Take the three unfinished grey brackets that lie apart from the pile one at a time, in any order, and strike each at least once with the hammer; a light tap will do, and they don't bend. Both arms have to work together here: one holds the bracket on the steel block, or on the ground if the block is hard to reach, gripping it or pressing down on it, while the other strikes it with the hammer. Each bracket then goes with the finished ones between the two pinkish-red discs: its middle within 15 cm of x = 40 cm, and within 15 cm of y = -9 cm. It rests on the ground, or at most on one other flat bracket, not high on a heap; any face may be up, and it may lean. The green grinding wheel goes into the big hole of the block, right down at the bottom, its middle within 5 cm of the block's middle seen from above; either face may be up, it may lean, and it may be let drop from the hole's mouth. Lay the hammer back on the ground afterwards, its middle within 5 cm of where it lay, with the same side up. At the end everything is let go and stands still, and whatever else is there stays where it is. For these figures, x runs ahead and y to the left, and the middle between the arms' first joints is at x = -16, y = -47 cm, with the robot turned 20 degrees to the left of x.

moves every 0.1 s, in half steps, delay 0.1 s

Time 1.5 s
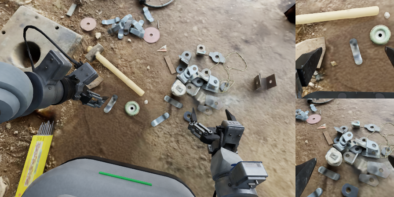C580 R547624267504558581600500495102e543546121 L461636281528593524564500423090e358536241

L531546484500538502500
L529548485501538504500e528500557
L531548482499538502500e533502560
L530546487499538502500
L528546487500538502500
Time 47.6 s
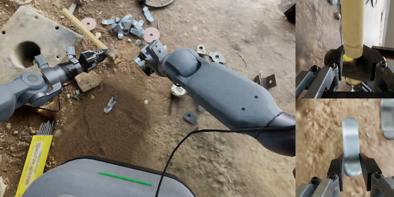C580 R493671322462585536569500572024e572562232 L458653326569540561532408525028e372560225

R487498548502506500490 L465454518
R490502535e476492530 L478458513
R493504530500504500490e480490529 L481464507
R495504530 L477470507e483484490
R493504522 L480472511e488488491
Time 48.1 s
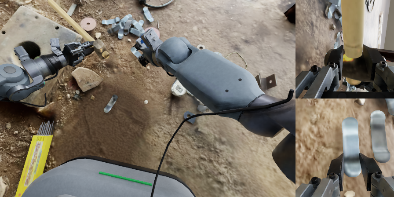C580 R490672332464585538572500569024e563562239 L449643330568540561532409525028e365553224

R494502518 L485476508
R495500515 L489482505
R495502514 L495490503
R495506512 L500496502
R495510512502502501490
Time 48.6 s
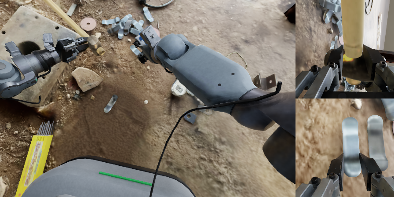C580 R489674334464585538572500569024e560561242 L446641331568540561532408525028e363551223

R495510512
R496508509e489492515
R495502505e495490515
L500496502
L500496502
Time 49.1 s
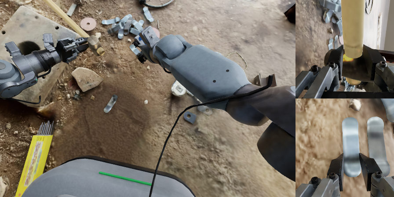C580 R488676336464585539573500568024e557561244 L447641331568540561532408525028e363551223

hold
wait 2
R498500500500500500514
R500500500500500500511
R500500500498500500510
hold
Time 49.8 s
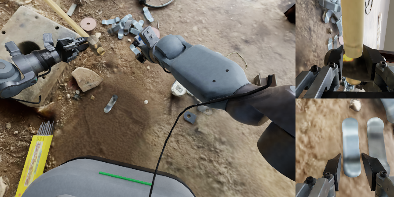C580 R488676336464585539573500568034e557561244 L447640331568540561532408525028e363551223

hold
hold
hold
R500480498500498500500
R497460497
R492440492504488499500
